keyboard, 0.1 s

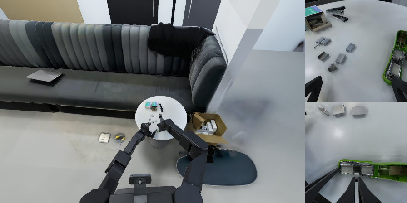R 73 1189 640, -24 95 22, 91 14 38, 4. L -9 1209 664, 56 42 72, 78 5 -63, 99. Camera 1229, 0 78 62, 100 0 0

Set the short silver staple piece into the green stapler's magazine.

R> x4
